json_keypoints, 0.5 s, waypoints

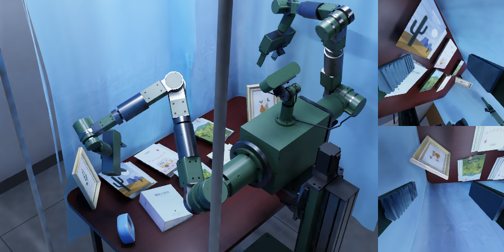R 378 -370 344, 30 6 -95, 1 100 7, 86. L 444 359 197, 29 -57 -77, 59 -53 61, 86. Camera -753 1144 1496, 57 -53 -63, -68 -73 0
{"right": {"points": [342.1, -377.3, 458.4, 377.4, -422.7, 340.5, 378.9, -317.0, 347.9]}, "left": {"points": [409.0, 427.4, 289.8, 475.5, 331.5, 229.8, 412.7, 387.2, 165.0]}}

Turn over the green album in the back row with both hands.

{"right": {"points": [342.3, -375.3, 457.5, 377.5, -420.7, 339.5, 378.9, -315.0, 346.9]}, "left": {"points": [494.2, 268.4, 279.5, 519.0, 142.8, 250.5, 502.2, 204.0, 165.5]}}
